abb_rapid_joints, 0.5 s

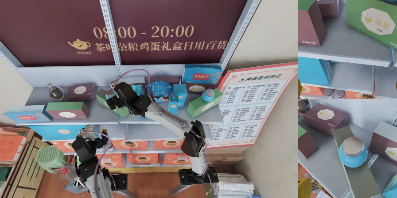R joints 51 111 112 -33 12 8, 378 161 561, 68 51 -53, 60 -80 0, 94. L joints 27 23 21 -24 19 9, 231 306 433, 90 9 -42, 10 -100 0, 94. Camera -124 15 1244, 56 -2 -83, -7 -100 -2
T_ROB_R: MoveAbsJ [51.0,111.4,111.6,-33.0,12.1,7.6], vmax, fine, tool0;
T_ROB_R: g_MoveTo 93.7;
T_ROB_L: MoveAbsJ [26.6,23.5,21.4,-24.3,18.6,9.0], vmax, fine, tool0;
T_ROB_L: g_MoveTo 93.9;

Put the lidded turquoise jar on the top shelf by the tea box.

T_ROB_R: MoveAbsJ [51.3,111.4,112.0,-32.9,12.8,7.8], vmax, fine, tool0;
T_ROB_R: g_MoveTo 94.0;
T_ROB_L: g_MoveTo 94.4;
